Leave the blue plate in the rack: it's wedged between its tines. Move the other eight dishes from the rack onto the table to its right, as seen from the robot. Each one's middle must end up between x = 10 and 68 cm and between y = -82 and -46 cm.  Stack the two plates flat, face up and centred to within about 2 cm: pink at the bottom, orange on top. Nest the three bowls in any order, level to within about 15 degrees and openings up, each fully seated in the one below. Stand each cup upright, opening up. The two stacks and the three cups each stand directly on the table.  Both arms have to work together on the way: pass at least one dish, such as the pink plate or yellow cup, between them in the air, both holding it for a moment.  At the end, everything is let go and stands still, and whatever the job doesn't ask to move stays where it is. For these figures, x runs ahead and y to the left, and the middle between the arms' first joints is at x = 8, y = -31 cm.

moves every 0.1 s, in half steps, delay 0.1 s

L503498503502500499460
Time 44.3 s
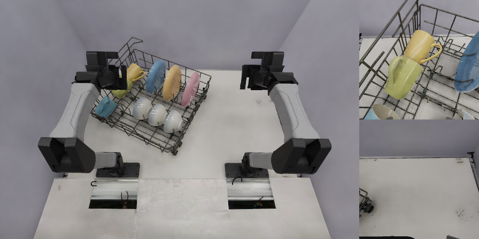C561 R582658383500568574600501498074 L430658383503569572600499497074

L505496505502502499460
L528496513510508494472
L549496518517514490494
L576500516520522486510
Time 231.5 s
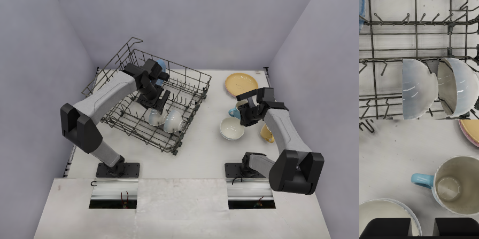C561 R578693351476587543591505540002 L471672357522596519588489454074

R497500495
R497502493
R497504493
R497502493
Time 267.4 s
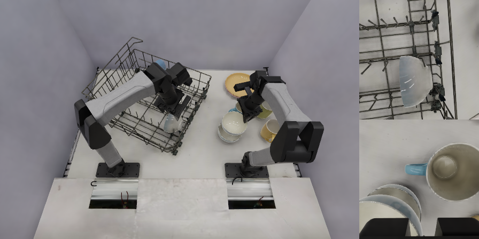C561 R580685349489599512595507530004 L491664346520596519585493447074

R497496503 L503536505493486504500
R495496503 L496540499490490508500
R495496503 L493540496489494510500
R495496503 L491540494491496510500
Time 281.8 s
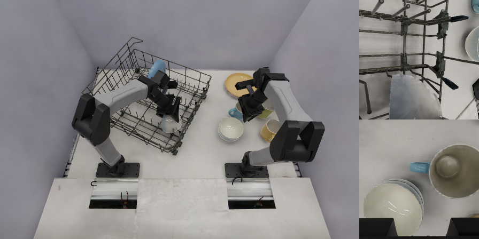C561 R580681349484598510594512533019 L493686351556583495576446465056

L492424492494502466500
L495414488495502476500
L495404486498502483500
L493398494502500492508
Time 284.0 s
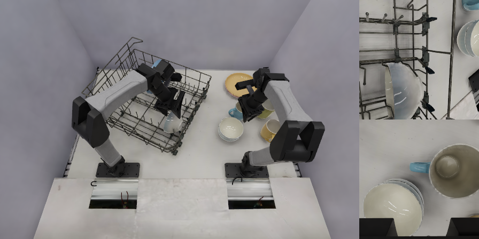C561 R580681349484598510594512533019 L493671349544590500581460458074

L478506507530492548500
L480504508528492546500
L481504510523492534500
L485504511519494523500
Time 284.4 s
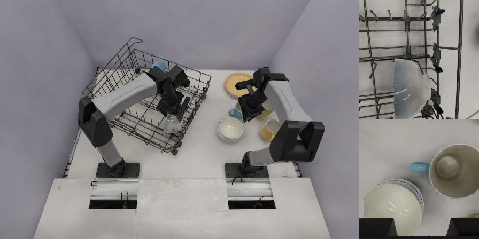C561 R580681349484598510594512533019 L493672347524597510587484453074

L483502512513492513500
L485500511510494509500
L486502507506494508500
L489502504505496505500
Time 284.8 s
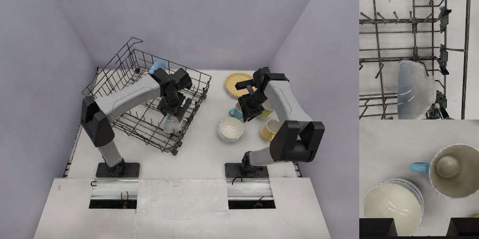C561 R580681349484598510594512533019 L493673348517597516588492453074

L489500504503496505500
L489500502
L489500502
L489500502
L489500502
L489500502
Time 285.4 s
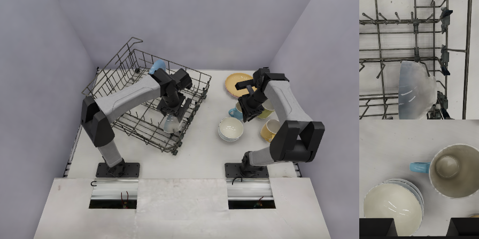C561 R580681349484598510594512533019 L493673348516597517588493454074

L491500502
L492500500
L494500501
L496500499
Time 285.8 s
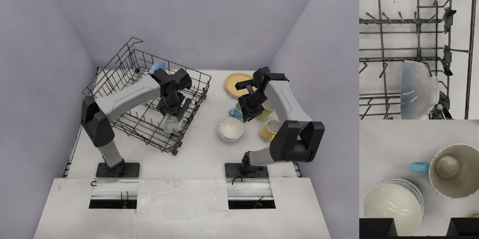C561 R580681349484598510594512533019 L492673348515597517589494454074

L496500499
L496500499
L496500499
L496500499
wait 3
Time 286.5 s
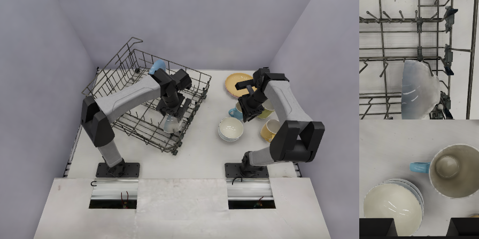C561 R580681349484598510594512533019 L492674348514597517589495454074

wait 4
L501498502
L503500503501502496500
L505512503501504496500
L510524502501506496500
L515530506503508495500
L521530507504508493500
L524528510504506491500
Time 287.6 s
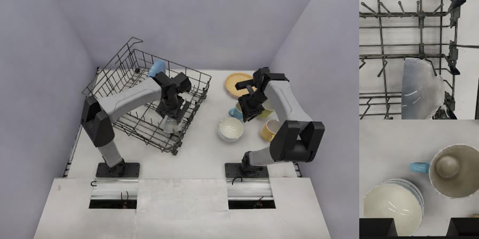C561 R580681349484598510594512533019 L491678347512598515589496454074

L526526510504506491500
L528526511504506493500
L528526511504506493500
L525520508501506494500
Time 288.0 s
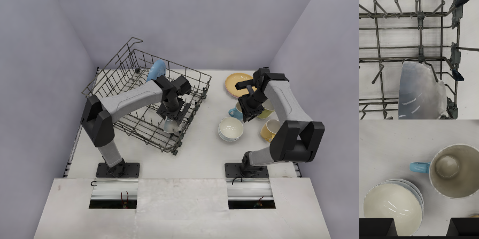C561 R580681349484598510594512533019 L491682348514598517589495454074

L523524507501506496500
L521526507501504496500
L519530507
L517526506
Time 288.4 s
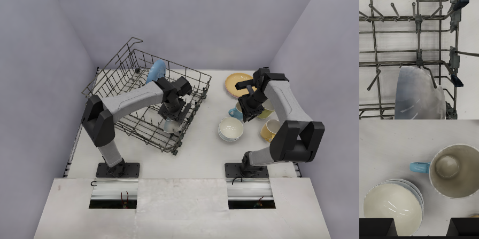C561 R580681349484598510594512533019 L493685349515597518588495454074

L515524506
L515524506
L513522505
L513518505499504498500
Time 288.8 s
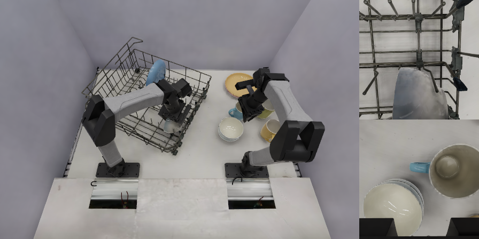C561 R580681349484598510594512533019 L493687349515597518588495454074

L513514505
L511512505
L511512505
L512512503
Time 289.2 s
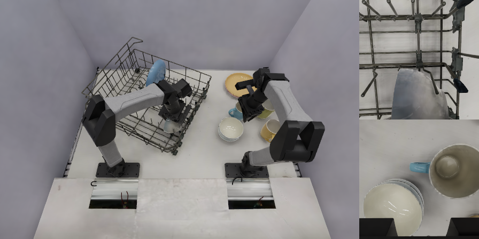C561 R580681349484598510594512533019 L493687349515597518588495453074

L512512503
L511512505
L510512502
L510512502
L510512502
L511510505
L511510505
L509510504
L509506504
L508506502
L508506502
L508506502
L508506502
L508506502
L508506502
L508506502
L508506502
L506504501
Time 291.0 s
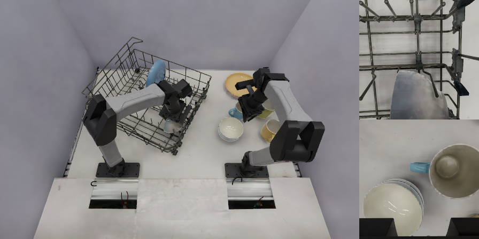C561 R580681349484598510594512533019 L493688349515597518588495453074

L506502501
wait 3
L500500500500500502500
L498500501501500504500
L500500502504500507468
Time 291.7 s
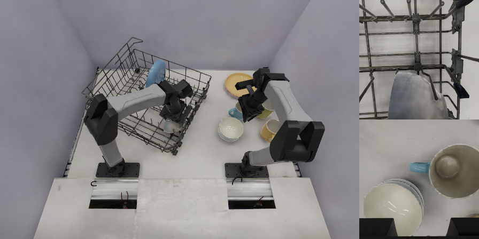C561 R580681349484598510594512533019 L494689350515597517588495452074

L500496502506500510468
L500494502506500510479
L500494502504500507480
L499494504503500505480
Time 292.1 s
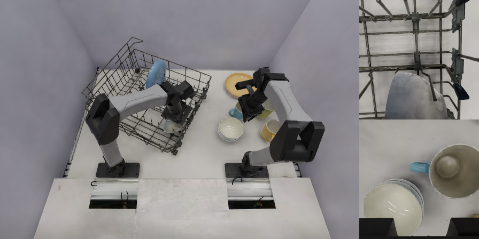C561 R580681349484598510594512533019 L494690349513598518588497452062

L499494504503500503480
L501492504
L501492502502500500490
L503488503500498492490
L505484503495498485490
L505482505489496475490
L505478505487494468490
L505476505484494461490
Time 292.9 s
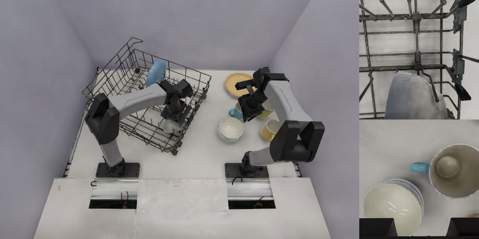C561 R580681349484598510594512533019 L494690350517598514588492453062

L505474503487496460490
L503472503487498460490
L503470503489500460490
L501468504489500460490
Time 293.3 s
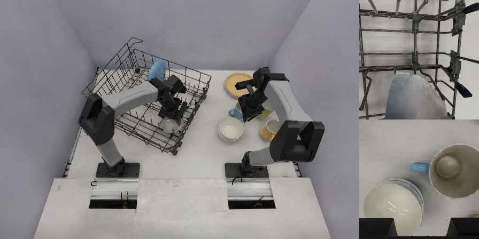C561 R580681349484598510594512533019 L493689350532595506587473459062

L499468504489502460490
L497466503489502460490
L495464505491500461490
L495466505493500468490
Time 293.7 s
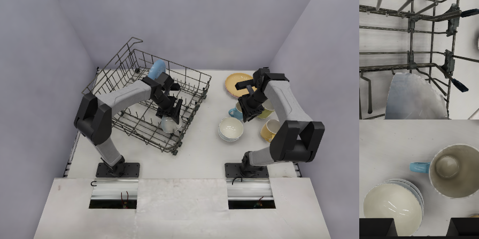C561 R580682349484598510594512533019 L492688351548588497581455463061

L492468506498498475490
L495470505502498484490
L497472503505498489490
L499472504506498491490
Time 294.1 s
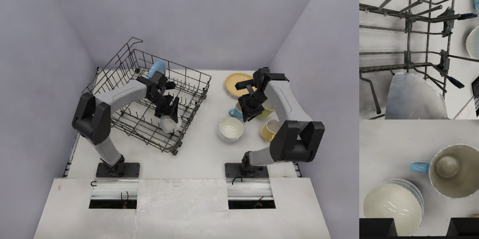C561 R580682349484598510594512533019 L491687351556583493577445466061

L499474504508498494490
L499474504508498494490
L499474504508498494490
L499472504508498494490
L499474504508498494490
L500476502506498493490
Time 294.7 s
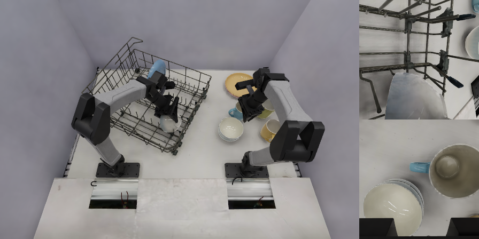C561 R580682349484598510594512533019 L491686351557582494576445466061

L500482500503498495490
L500484500
L500484500
L500484500
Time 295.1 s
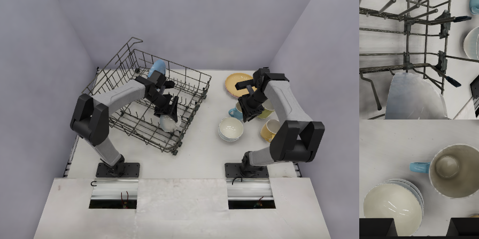C561 R580682349484598510594512533019 L491686352557582495576445466061

L500484498
L500484498
L500486498
L500488498
L500490498
L500488498
L500488498
L503490497
L503490497
L503492497
L503492497
L503492497
R500500500500500500525 L503492497
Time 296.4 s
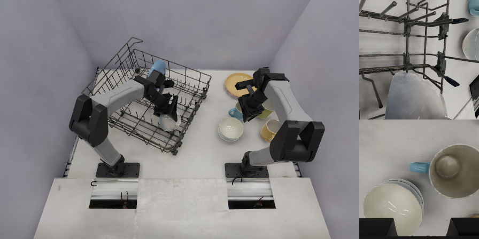C561 R580682349484598510594512533019 L491685352558582496576445465061

R500500500500500500525 L503492495499502496490
R500500500500500500514 L502492492496504493490
L502494490494506492490
L498488491490506491490
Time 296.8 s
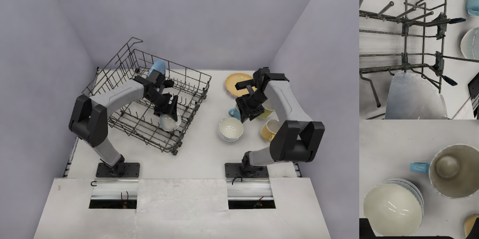C561 R580682349484598510594512533044 L491684352559581495575443465061

L496484491488506491490
L496474491489504493490
L497464493491502496490
L499454496492502498490
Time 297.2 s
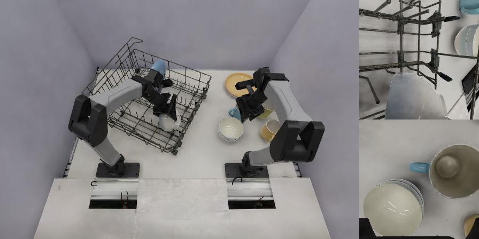C561 R580682349484598510594512533044 L491683351562578492572439466061

L501448496
L500444498496500501490
L499444494497500503490
L499434494502502511490
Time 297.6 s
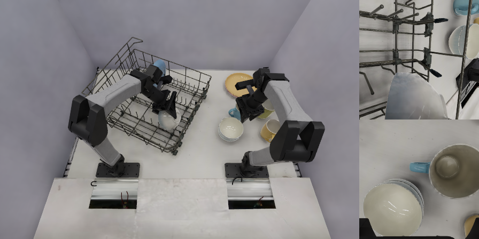C561 R580682349484598510594512533044 L490676351562577491572438467061

L499426494505504515490
L500424498517510514490
L501434496525518514490
L494464490530528513490
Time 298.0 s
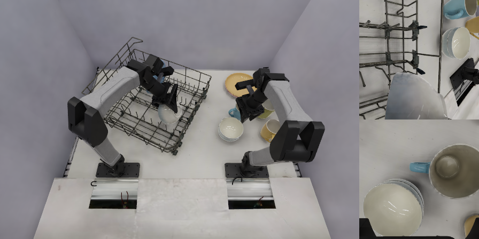C561 R580682349484598510594512533044 L492664352561579494572442462061

L490480489535534510490
L490488491537538507490
L491488494540542505490
L492486498542544504490
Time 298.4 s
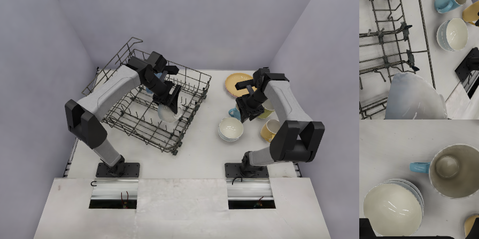C561 R580682349484598510594512533044 L492661350558581496565450443061

L494486499545544502490
L496486501545544502490
L495486503545544502490
L497490505545544502490
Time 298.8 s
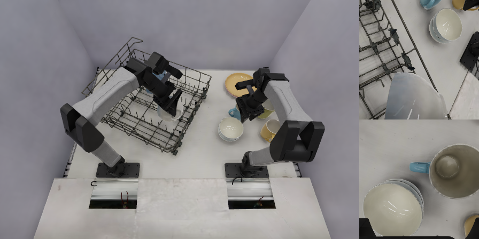C561 R580682349484598510594512533044 L491659348558581498550462422061

L498494508545544502490
L498494508545546502490
L500494510547546503490
L502494511547546503490
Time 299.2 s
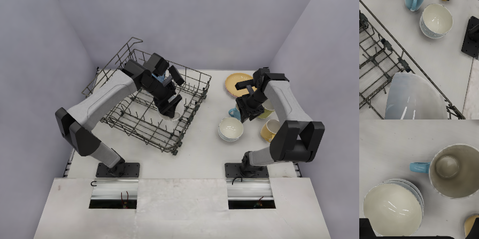C561 R580682349484598510594512533044 L491657347559581500528480406061

L503494513547546503490
L503492513547544503490
L505492514547544503490
L505492514547544503490
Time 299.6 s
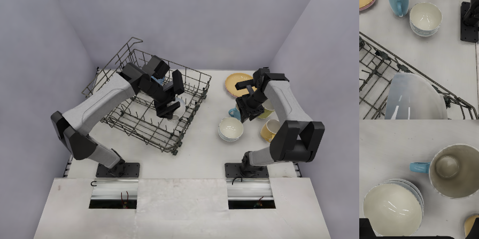C561 R580682349484598510594512533044 L491656347559580502509495400061

L507490514547546503490
L507490516547546503490
L509490514549546503490
R487496501499504506500 L509490514549546503490
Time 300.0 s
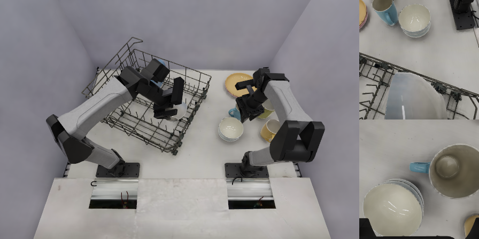C561 R580682349484598510594512533044 L491655346560580503486513402061

R475492502500508510500 L509488512549546503490
R450478505499514520500 L511488515547542503490
R426466507499516529500 L513488515545538502490
R420460510501516531500 L513488515538532503490
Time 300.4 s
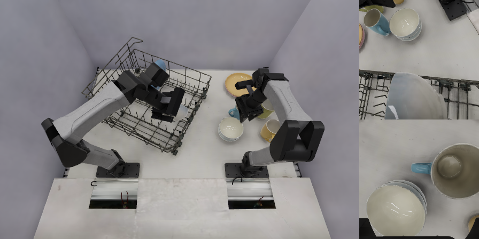C561 R577681349482598510594515530044 L492654345560580504465530411061

R414450508500516535500 L513488515536530502490
R411444504498516536500 L511488515534528502490
R403438500495516540500 L511488513534528502490
R424450499495512532500 L509490512529522501490
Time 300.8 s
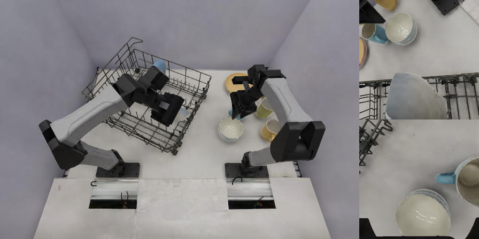C561 R566676350469594512593527524044 L493653345560580504452540422061

R426448493490512533500 L511488513529522501490
R423444488488512534500 L514488511531522501490
R413434486487510538500 L514486510533526502490
R427442487490508533500 L514488511529520501490
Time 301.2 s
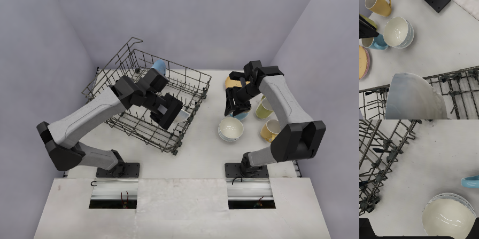C561 R556670350458590511590540519044 L494653344561579505444547432061

R428438481488508532500 L511486513531520499490
R427434477484508531500 L514488511531522499490
R420424473482506535500 L514486510535526500490
R435434479485506529500 L514484511529520501490
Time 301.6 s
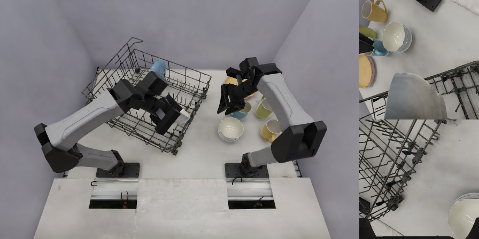C561 R546663348447584509584552514044 L494652343561579505437553443061

R438434475482506531500 L516484512531522501490
R436432468480504532500 L516484510533522500490
R432424465480502532500 L517484508535524500490
R445434473483502527500 L512484509529520499490
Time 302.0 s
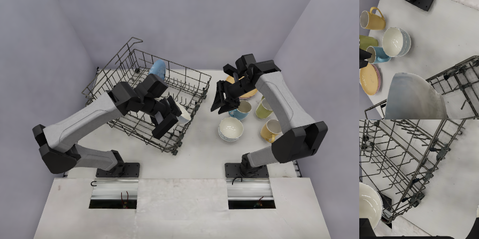C561 R537655346437577505577563509044 L495651342561579506431557456061

R448444475484502523500 L514484511529518499490
R452456478487502520500 L516486512527518498490
R451460480489500520500 L515488508527518500490
R456462487493500519500 L515488508525516500490
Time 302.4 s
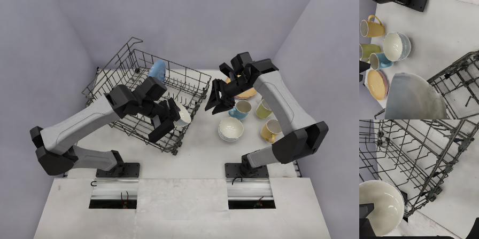C561 R530649342431572500572569504044 L496651341562578506427560468061

R463472493496500516500 L514486510523512499490
R468480495499500512500 L511488513519508498490
R473488494500498510500 L511488513516504500490
R477494493500498508500 L511490513515504499490
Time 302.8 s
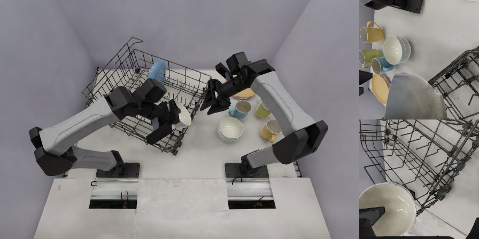C561 R525648341428569498569572502044 L496650340562578506425562476061

R480496491500498508500 L511490513515504499490
R482496490500498508500 L511490513513502499490
R486494490501498506500 L509492512513502499490
R490490491501498506500 L509492512513500499490
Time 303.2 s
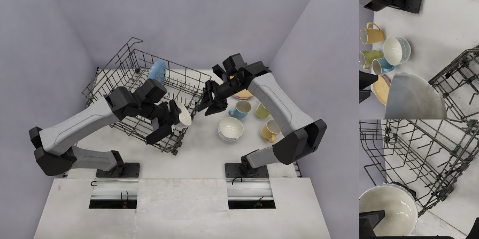C561 R523649340427569497569573502044 L497650340562578506424562478061

R492486492501498506500 L509492512513500499490
R494486492501498506500 L509490514511500498490
R494486492501498506500 L509488514511500496490
R494486492501498506500 L509488514511500496490
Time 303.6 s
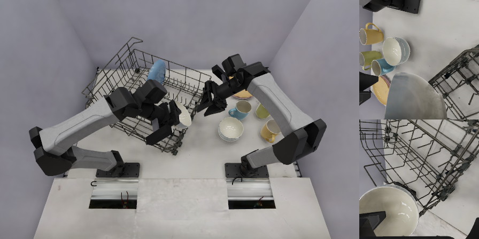C561 R523650340427569497568573502044 L497651339562578506424561479061

R494486492503498507500 L509488514511500496490
R494486492503498507500 L511490515511500498490
R496488493501498506500 L511490515511500498490
R497488493 L509492514509500498490
R497488493 L507492512509500498490
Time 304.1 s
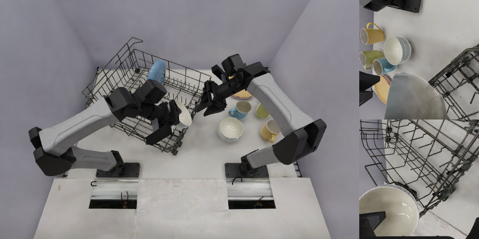C561 R522649340427568497568573502044 L497650340562578507424562480061

R497490493 L507494512508500500490
R497490493 L507494512506498499490
R497490493 L507494512506498499490
R497490493 L507494512506498499490
R497490493 L507494512506498499490
R497490493 L507494512506498499490
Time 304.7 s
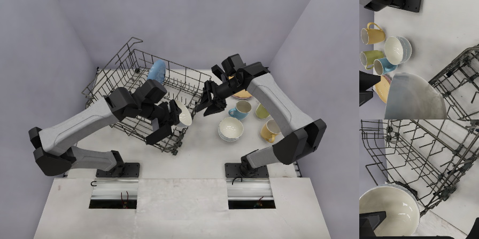C561 R522649340426568496568574502044 L497650340562578508424562480061

R499492496 L508494510506498499490
R499494496 L506494510
L507496506
L505498505
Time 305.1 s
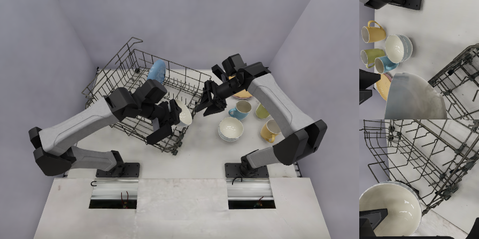C561 R522648340426567496567575502044 L497649341562578509425563481061

L505498503
L505498503
L505498503
L505498503
L505498503
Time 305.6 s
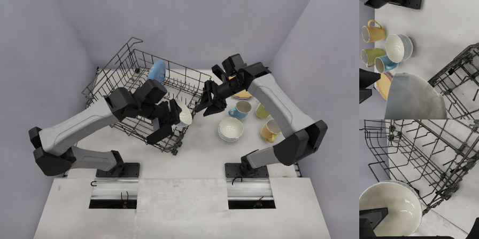C561 R522648339425566496566575503044 L497649341562577510425563481061

L505498503
L505498503
R497502503 L505498503
R495502505502502500500 L503498503
R482512508 L502496500
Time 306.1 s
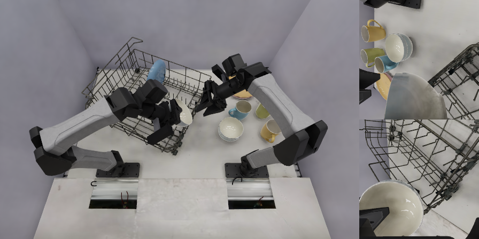C561 R522648339425566496566575503044 L498650341562578510425563481061

R471522508 L502494500
R465532508 L500494500
R464534512 L500494500
R472530516502506499500 L500494500
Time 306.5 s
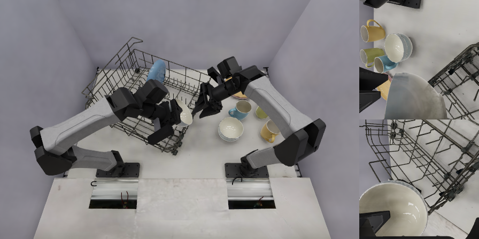C561 R517650338424565494565576503044 L498650341562578510424563481061

R477526519503506497500 L500494500
R481524520503506497500 L500494500
R483524519503506495500 L500494500
R484528515501504494500 L500494500
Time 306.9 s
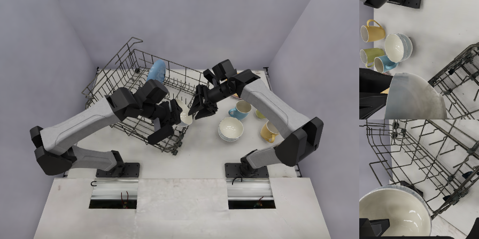C561 R513652338423564495564577504044 L498650341562578510424563481061

R488530516500504492500 L500494500
R489530512500504492500 L500494500
R491532512500504492500 L500496500
R493530511498504491500
